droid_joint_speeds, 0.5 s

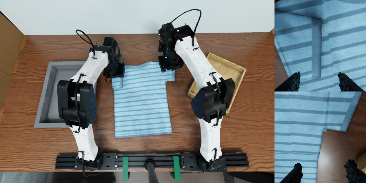R joints 21 133 129 -85 1 8, 425 -96 132, 0 -1 -100, 21 -98 1, 43. L joints -10 124 97 -59 9 -6, 426 154 67, 7 -18 -98, -5 -98 17, 40. Camera 64 35 799, 35 3 -94, 1 -100 -3

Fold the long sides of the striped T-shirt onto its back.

[0.00, 0.01, 0.02, -0.01, 0.00, 0.00, 0.50, 0.00, 0.05, -0.11, 0.16, 0.00, 0.00, 0.55]
